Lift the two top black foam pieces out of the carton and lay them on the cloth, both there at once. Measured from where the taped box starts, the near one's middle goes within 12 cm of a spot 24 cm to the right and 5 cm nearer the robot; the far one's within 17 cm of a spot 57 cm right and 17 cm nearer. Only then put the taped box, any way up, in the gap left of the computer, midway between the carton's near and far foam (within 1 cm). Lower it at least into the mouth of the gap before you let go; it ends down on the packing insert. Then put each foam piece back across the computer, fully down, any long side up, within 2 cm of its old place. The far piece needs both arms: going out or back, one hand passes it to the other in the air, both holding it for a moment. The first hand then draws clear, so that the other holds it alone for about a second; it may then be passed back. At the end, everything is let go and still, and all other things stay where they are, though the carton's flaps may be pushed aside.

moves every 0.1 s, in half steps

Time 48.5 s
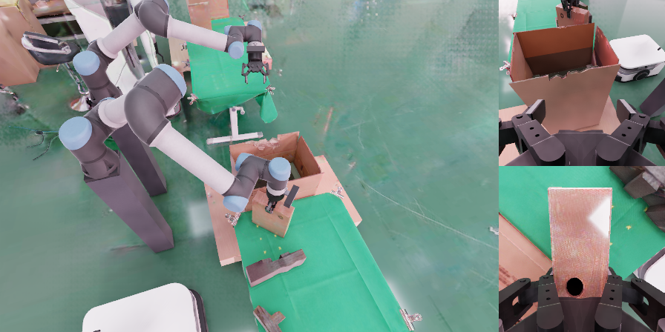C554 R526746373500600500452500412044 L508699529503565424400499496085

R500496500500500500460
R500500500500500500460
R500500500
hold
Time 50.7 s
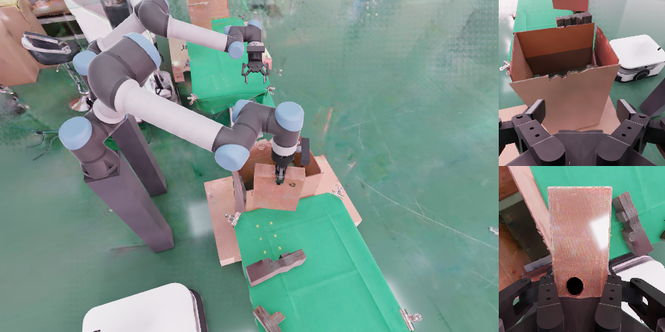C554 R527686373500600500489500401043 L508699529503565424400499496085

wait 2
R508500535500496500490
R524500621500482500490
R537500735500466500490
R531502819500454500490
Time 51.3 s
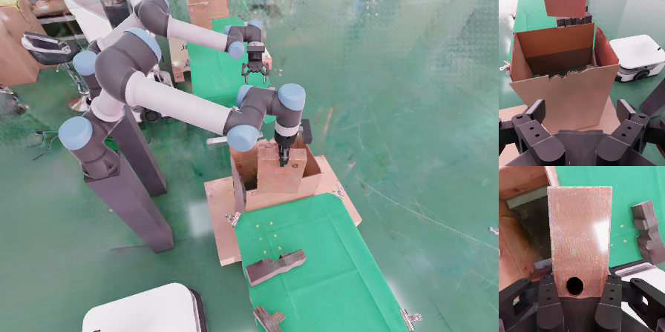C554 R531685400500600500503500400043 L508699529503565424400499496085

R514506721500468500490
R497506719499470502490
R484508709499470502490
R480508716499470502490
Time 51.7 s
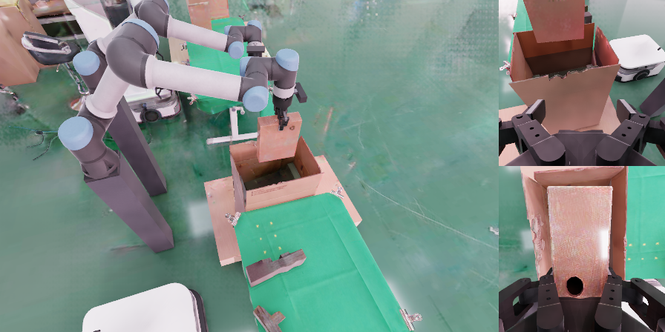C554 R531684443500600500524500403043 L508699529503565424400499496085

R486510599500486500490
R496508523
R498508499
R501506498
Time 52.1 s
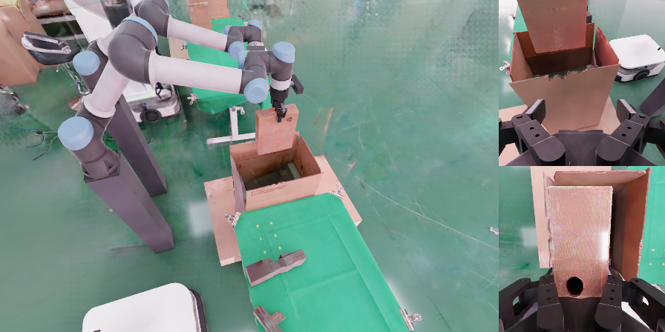C554 R530685451501600500527500404043 L508699529503565424400499496085

R501506498
R501504498
R498504499
R498504499
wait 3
R506532501
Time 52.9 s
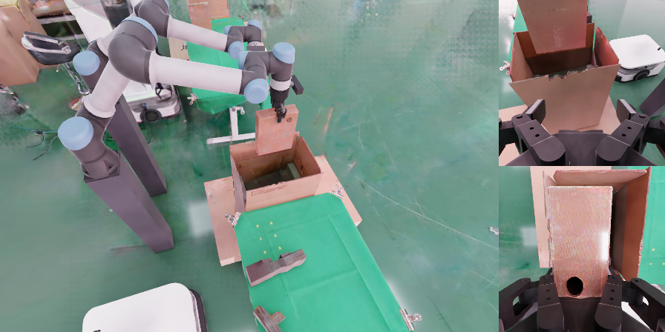C554 R530685451500600500527500404043 L508699529503565424400499496085

R518612508
R523712516
R510786522
R489806523
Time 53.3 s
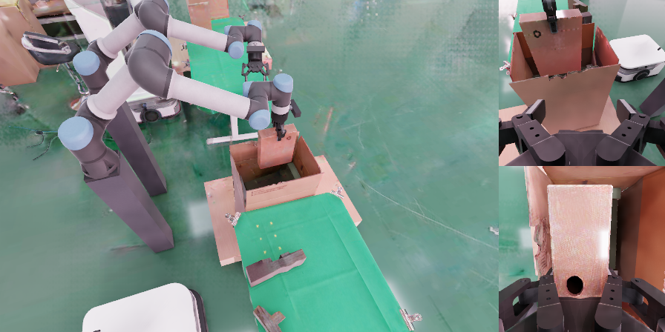C554 R533724453501600500527500404043 L508699529503565424400499496085

R469772521
R468686516
R479586508
R493524505
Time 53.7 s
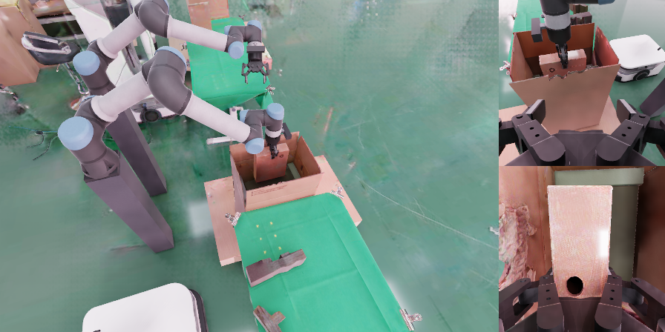C554 R529754455501600500527500404043 L508699529503565424400499496085

R496502502
R496502502
hold
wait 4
R498500511
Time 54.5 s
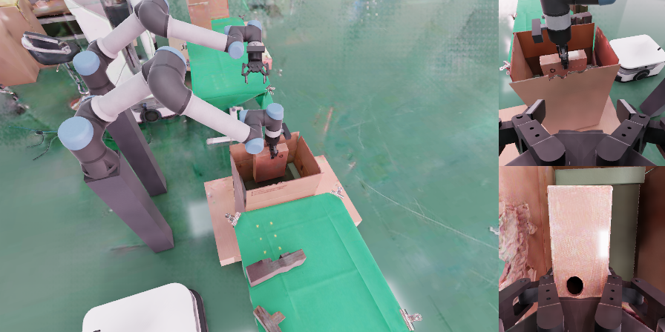C554 R528754455500600500527500404043 L508699529503565424400499496085

R494502522
R492502530
R492504530
R493502528
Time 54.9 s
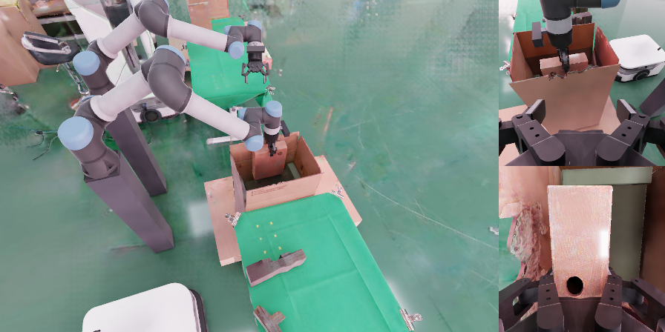C554 R527754460500600500527500404043 L508699529503565424400499496085

R493504528
R494510526
R495514525
R495524516
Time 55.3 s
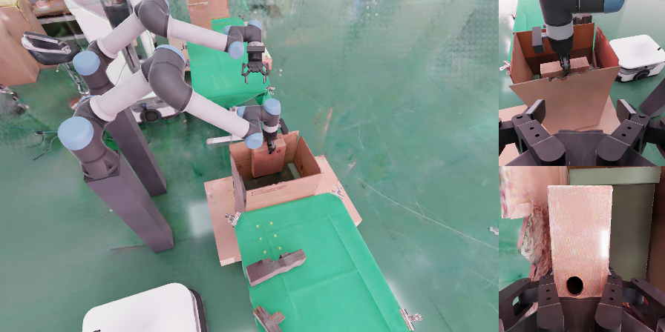C554 R526756465500600500527500404043 L508699529503565424400499496085

R498528508
R499534502
R501534503
R502534501
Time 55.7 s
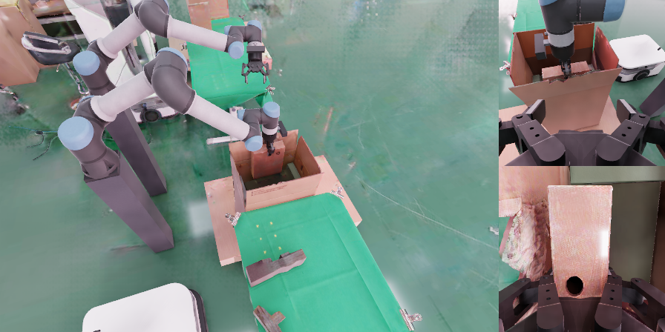C554 R525761466500600500527500404043 L508699529503565424400499496085

R502532501
R501532498
R501532498
R501522498
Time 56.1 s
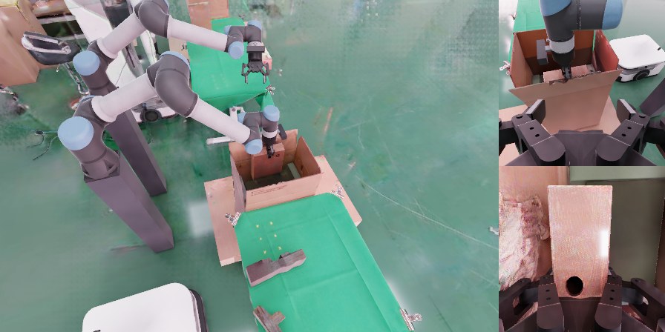C554 R525766466500600500527500404043 L508699529503565424400499496085

R501520498
R502520497
R502522497
R502520497
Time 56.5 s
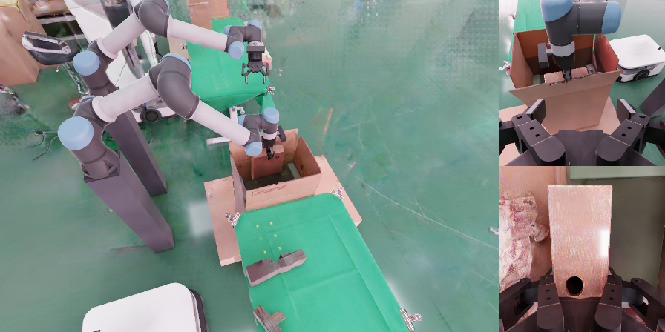C554 R525770466500600500527500404043 L508699529503565424400499496085

R502518497
R502520497
R502518497
R502516497
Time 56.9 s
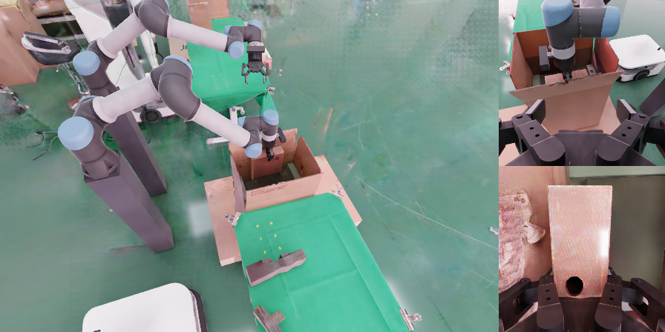C554 R525772466500600500527500404043 L508699529503565424400499496085

R502514497
R503512495
R503512495
R503512495
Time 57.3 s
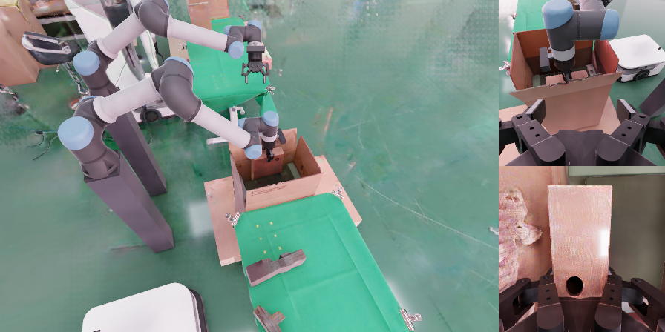C554 R525774465500600500527500404043 L508699529503565424400499496085

R502512497
R502510497
R502508497
R502508497
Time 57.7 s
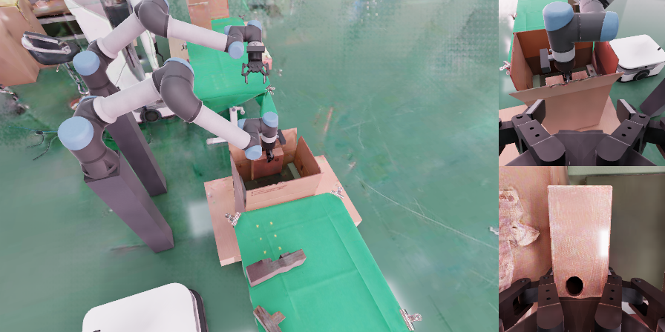C554 R525775465500600500527500404043 L508699529503565424400499496085

R502508497
R502508497
R502508497
R502510497
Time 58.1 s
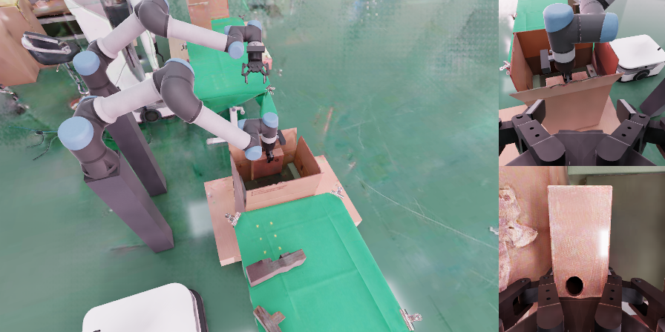C554 R525776465500600500527500404043 L508699529503565424400499496085

R502510497
R502510497
R502508497
R503508495
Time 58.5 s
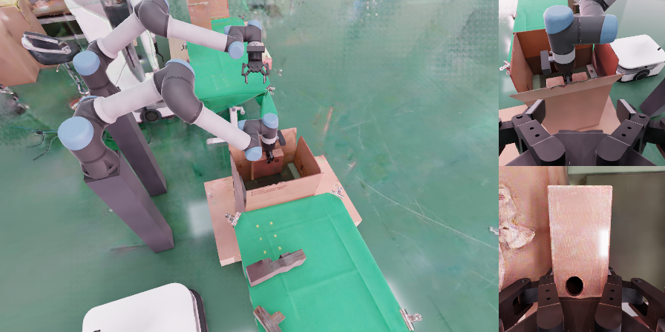C554 R525777465500600500527500404043 L508699529503565424400499496085

R503508495
R502506497
R502504497
R502504497
R502504497
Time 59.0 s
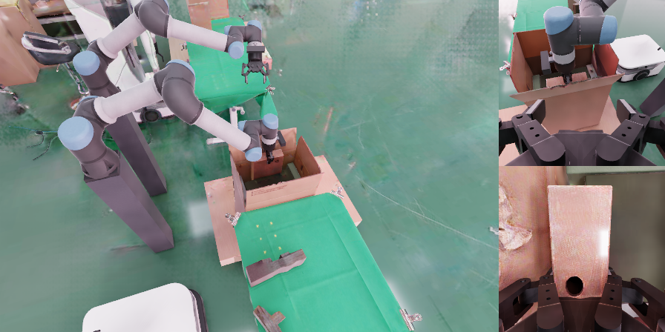C554 R525778465500600500527500404043 L508699529503565424400499496085

hold
hold
hold
hold
R500500500500500500520
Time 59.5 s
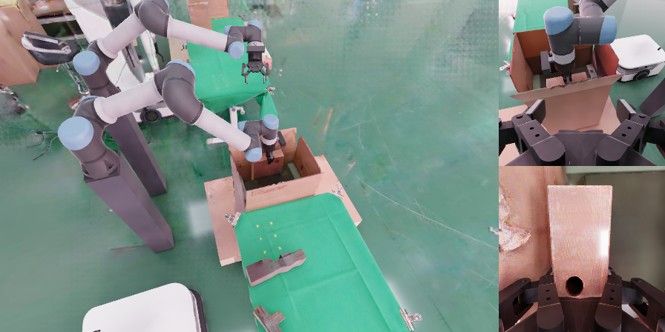C554 R526778465500600500527500404043 L508699529503565424400499496085

R500498500500500500520
R500498500500500500520
R500498500500500500514
hold
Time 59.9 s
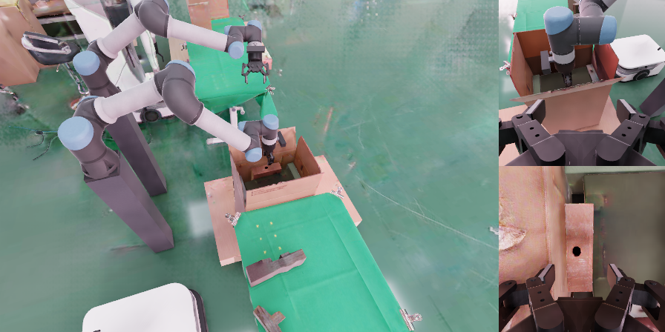C554 R526778464500600500527500404063 L508699529503565424400499496085

hold
hold
hold
hold
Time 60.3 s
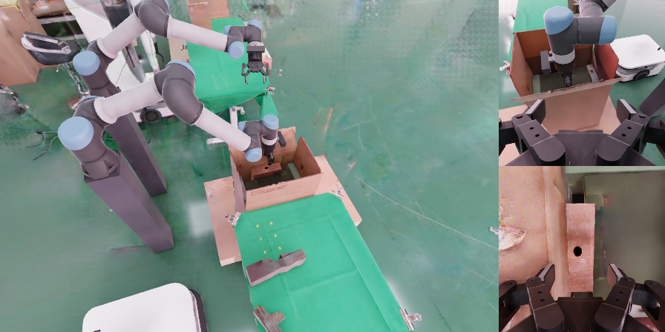C554 R526778464500600500527500404063 L508699529503565424400499496085

hold
R504464493
R513380470
R515278439
R502218418
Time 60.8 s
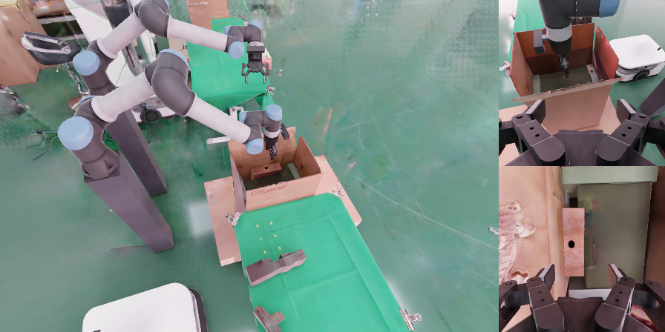C554 R527760460500600500527500404063 L508699529503565424400499496085

R495308441
R481338449
R480390463
R484408468
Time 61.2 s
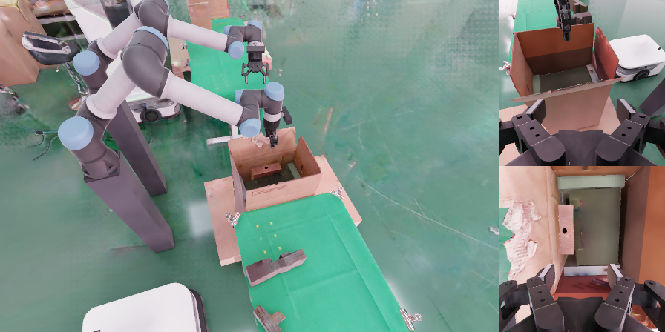C554 R524723450500600500527500404063 L508699529503565424400499496085

R495480488
R500502496
R500502496
R501502494
R500502496
R500502496
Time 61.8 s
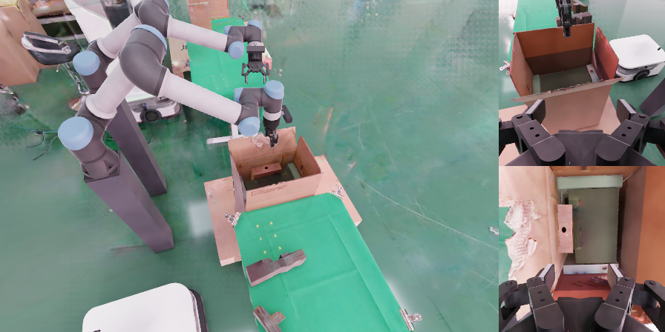C554 R524722449500600500527500404063 L508699529503565424400499496085

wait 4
R510508478500504500500
R539522418500516500500
R574542330500532500500
R594562237500548500500
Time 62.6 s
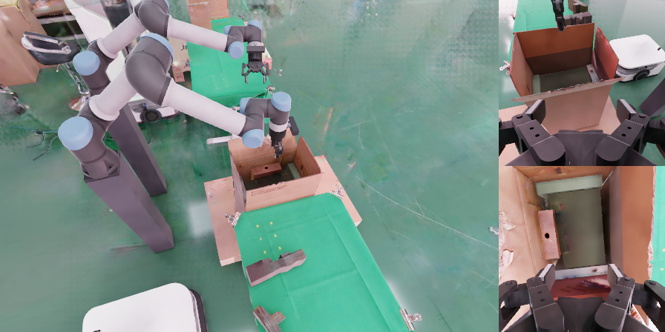C554 R533726429501600500515500401063 L508699529503565424400499496085

R562546307500534500500
R552558261502542501500
R537578191502554501500
R530568223500548500500
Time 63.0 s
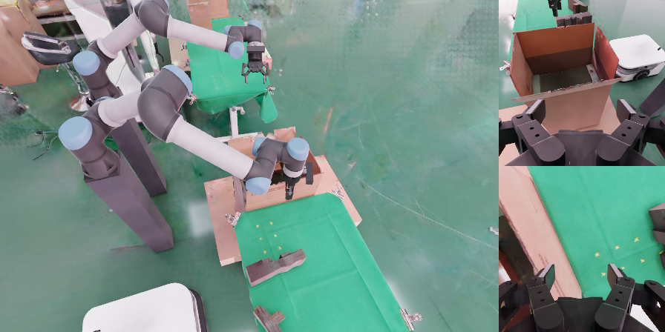C554 R543738379500600500485500401063 L508699529503565424400499496085

R495576212499548502500
R459588170500554500500
R461576211500548500500
R430574232500546500500
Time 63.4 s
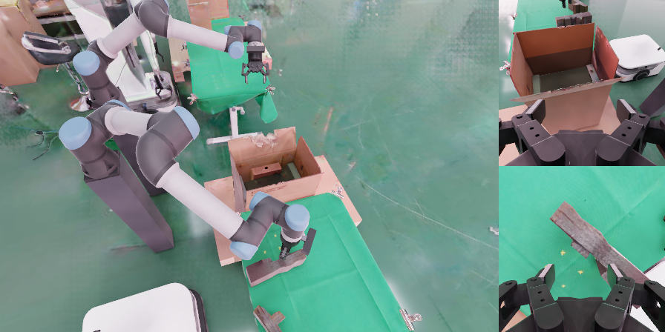C554 R537752328500600500456500410063 L508699529503565424400499496085

R402578227500548500500
R412568263500542500500
R408558316500534500500
R413550347502530501500
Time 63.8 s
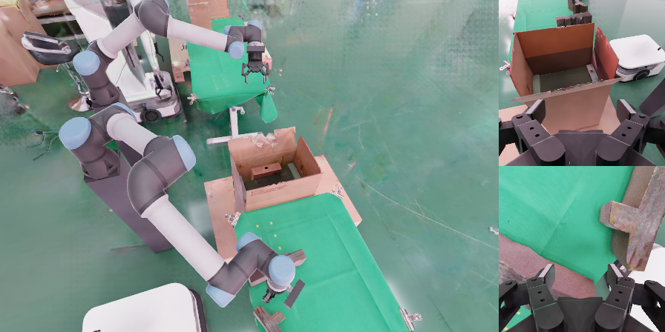C554 R521763288500600500436500424063 L508699529503565424400499496085

R411550348500528500500
R459522435500512500500
R489506487
hold
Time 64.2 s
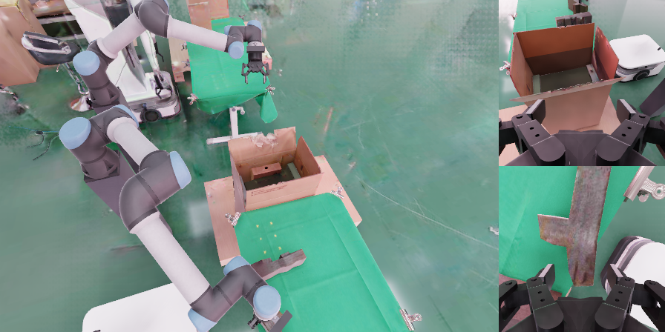C554 R513768274500600500429500430063 L508699529503565424400499496085

hold
hold
hold
R503528499
R501580498
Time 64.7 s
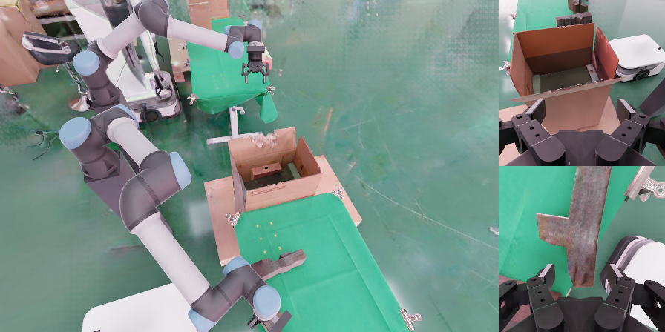C554 R513771274500600500429500430063 L508699529503565424400499496085

R500602500
R499570502
R501522503
hold
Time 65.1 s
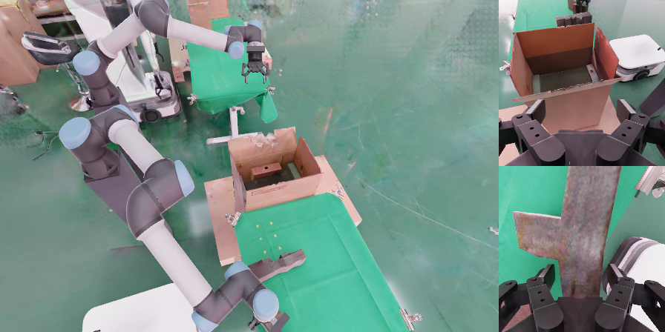C554 R513782274500600500429500430063 L508699529503565424400499496085

hold
hold
hold
R502498501500500500460
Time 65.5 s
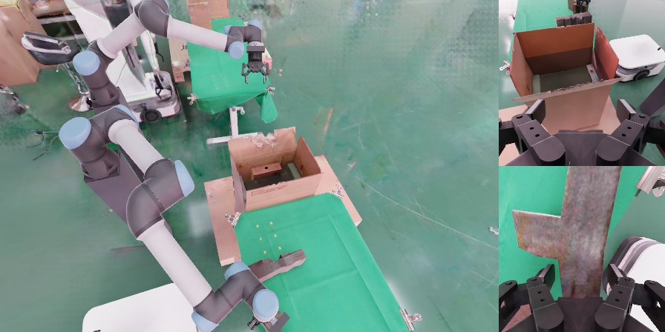C554 R513782274500600500429500430062 L508699529503565424400499496085

R502498501500500500460
R502498501500500500460
R500500500500500500460
R500500500500500500464
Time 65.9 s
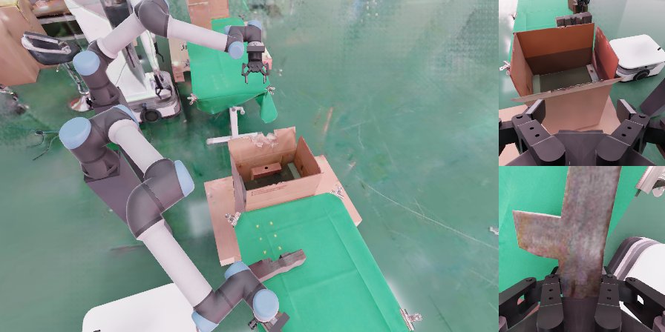C554 R513782274500600500429500430035 L508699529503565424400499496085

R500500500500500500465
R503476502500500500465
R510414506
R516334516
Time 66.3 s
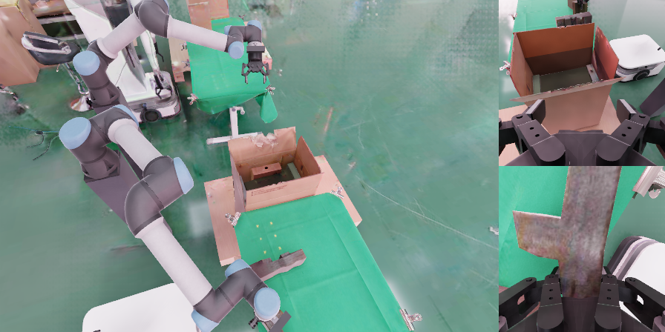C554 R514777275500600500429500430035 L508699529503565424400499496085

R512274530
R504258544
R495286548
R492354537
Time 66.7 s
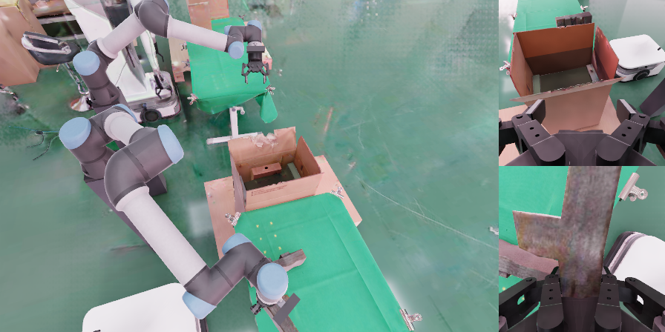C554 R515733282500600500429500430035 L508699529503565424400499496085

R493432519
R498482503
hold
hold
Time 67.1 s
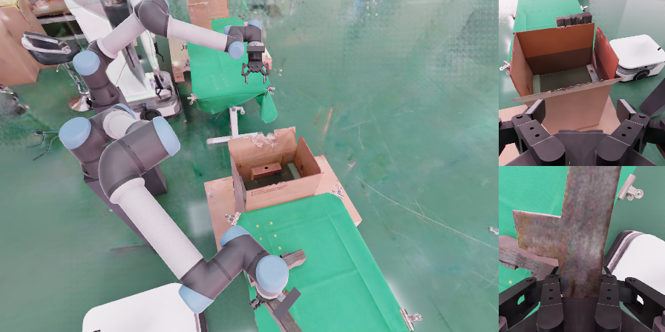C554 R514728284500600500429500430034 L508699529503565424400499496085

hold
hold
R505500512
R524498542500502500490
R552492589501506498490
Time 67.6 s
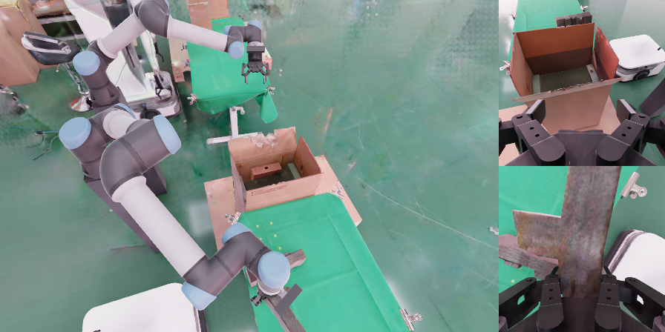C554 R517728288500600500428500430034 L508699529503565424400499496085

R579488639499508497490
R594482685499510497490
R600480725498510496490
R596478760498512496490
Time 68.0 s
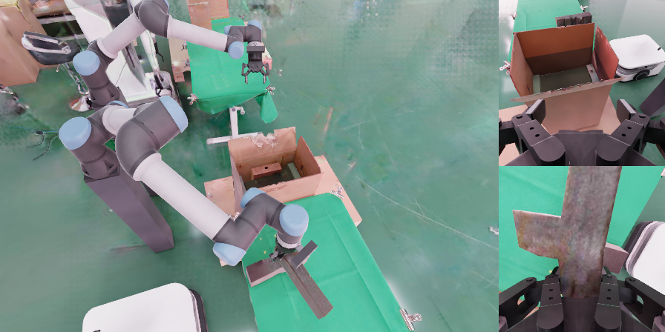C554 R533726323501600499424501435034 L508699529503565424400499496085

R586476789499514495490
R569476809500516496490
R540482702502510497490
R523484706502510497490
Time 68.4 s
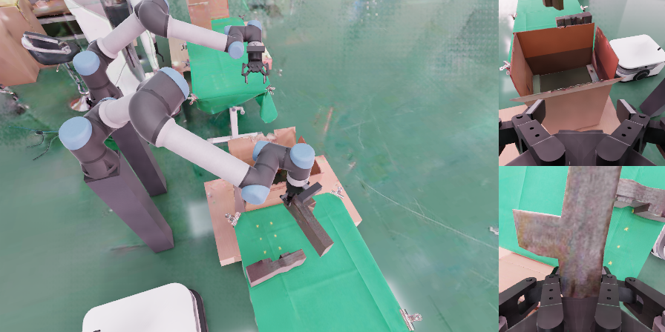C554 R544723370503600500419503441034 L508699529503565424400499496085

R512482737502512497490
R508482708500510496490
R493482702500508496490
R477482721502510497490
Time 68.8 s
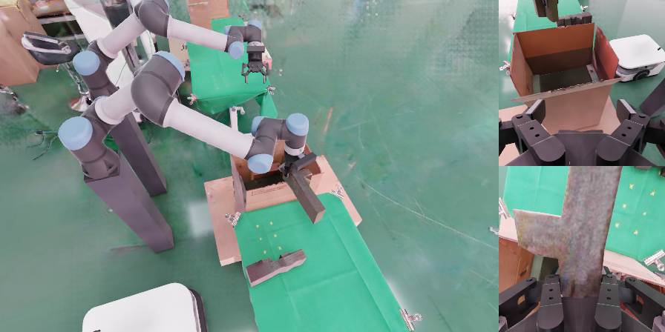C554 R544721409506600500416505446034 L508699529503565424400499496085

R460480787504514498490
R447482756504512498490
R442484718502510497490
R443486677502508497490
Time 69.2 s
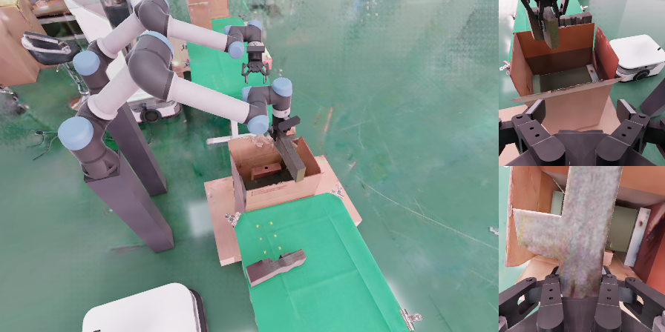C554 R535718455507600502412507453034 L508699529503565424400499496085

R453488628502508497490
R469492577
R487494534
R498496508
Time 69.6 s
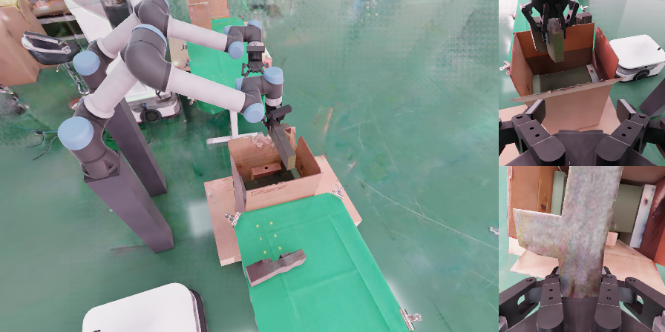C554 R530717468508600502411508455034 L508699529503565424400499496085

R502496501
R502496501
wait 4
R509508501
R531536502
R560582508
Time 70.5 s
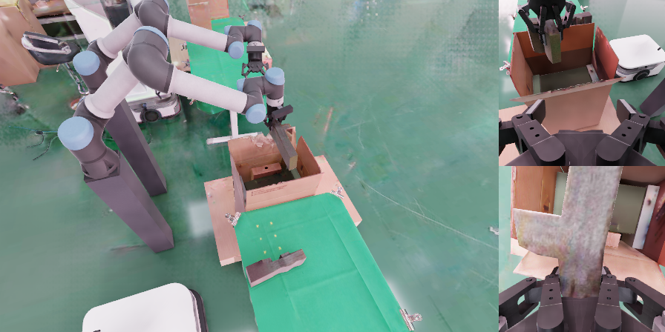C554 R533720469509600502411509456034 L508699529503565424400499496085

R583630509
R592668510
R587698509
R572718507
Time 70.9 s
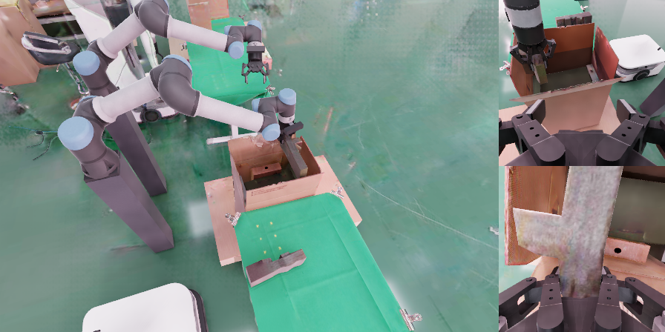C554 R550749471509600502411509456034 L508699529503565424400499496085

R553724505
R531714502
R511690502
R498652499
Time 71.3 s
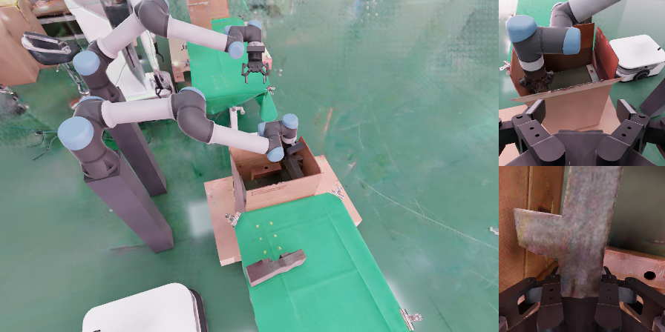C554 R556782471509600502411509456034 L508699529503565424400499496085

R492600498
R492550498
R494520499
R497510498
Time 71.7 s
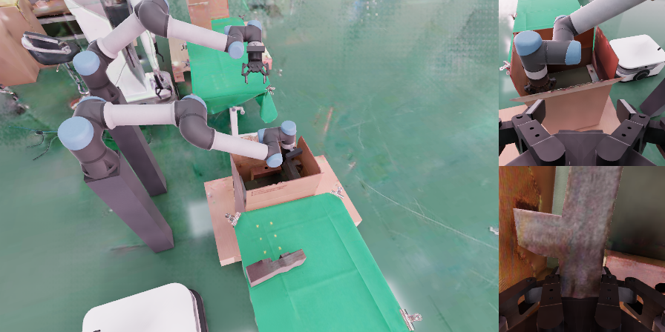C554 R555793471509600502411509456034 L508699529503565424400499496085

R497510498
R495510497
R495512497
R497508498
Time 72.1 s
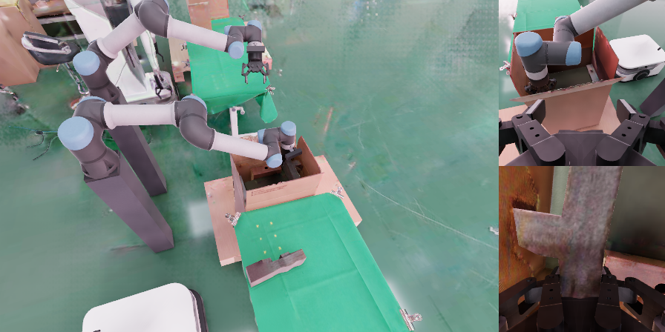C554 R555794471508600502411508456034 L508699529503565424400499496085

R498504499
hold
R498500499502500501528
R501498498500500500528
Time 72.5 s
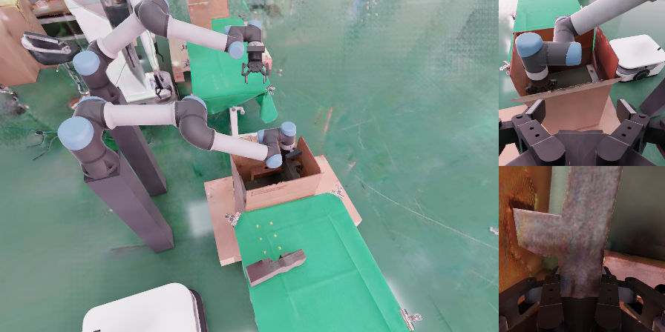C554 R555794471508600502411508456038 L508699529503565424400499496085

R501498498500500500528
R503496499500500500520
R501498503502500501507
hold
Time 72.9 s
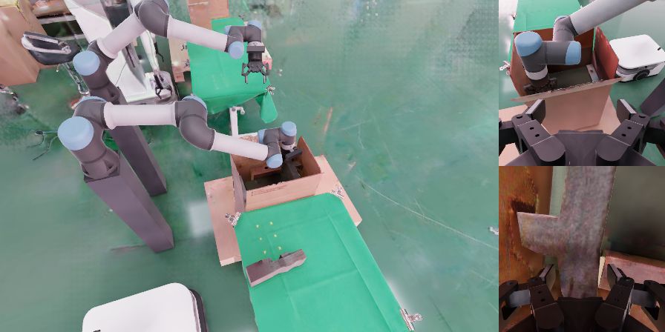C554 R555794471508600503411508456062 L508699529503565424400499496085

hold
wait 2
R499492497
R501462494
R503420488
